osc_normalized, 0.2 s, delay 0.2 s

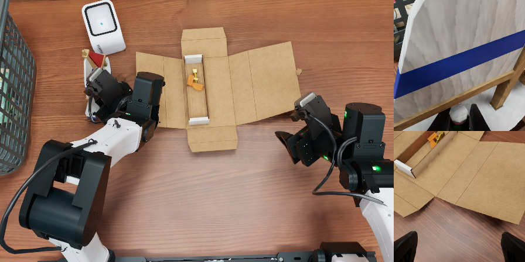R 292 -181 153, 60 43 -67, 58 -82 0, 69. L 410 264 93, 56 72 -41, 79 -62 -2, 15. Camera 31 32 901, 32 -1 -95, -3 -100 0

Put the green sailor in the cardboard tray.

[0.000, 0.000, 0.000, 0.000, 0.000, 0.000, -0.40, 0.000, 0.000, 0.000, 0.000, 0.000, 0.000, 0.80]
